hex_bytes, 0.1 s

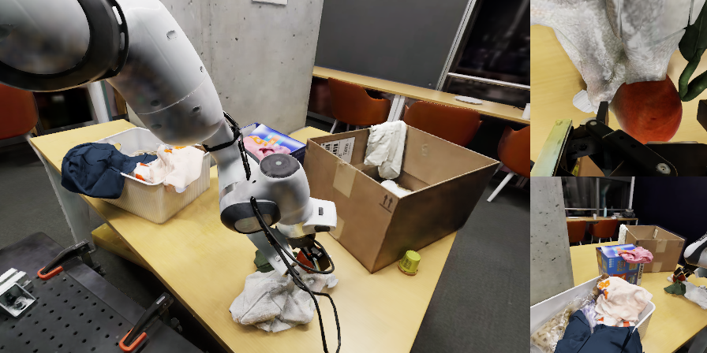R 148 545 508, 31 92 23, -58 -1 82, 88. Camera 606, 4 51 86, 100 -7 0

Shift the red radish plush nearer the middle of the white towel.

7FE8077FB80080080000B
